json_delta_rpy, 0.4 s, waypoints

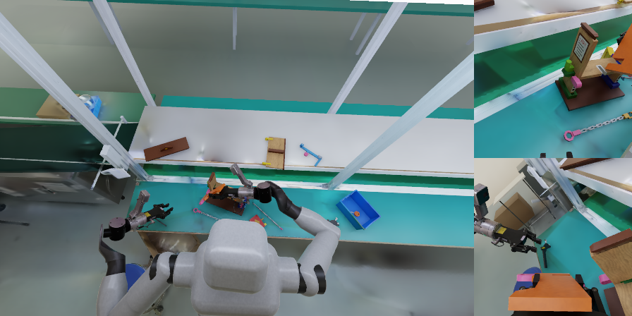R 337 126 252, 7 94 -33, 77 -26 -58, 48. L 268 365 164, 56 -55 -62, -58 -80 18, 28. Camera 12 8 1196, 49 1 -87, 6 -100 2

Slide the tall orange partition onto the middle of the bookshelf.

{"right": {"position": {"x": -23.9, "y": 2.4, "z": -61.4}, "rotation": {"roll": -26.0, "pitch": -8.8, "yaw": 11.9}, "grip": 0.07}, "left": {"rotation": {"roll": -0.1, "pitch": 0.0, "yaw": 0.0}, "grip": 0.41}}
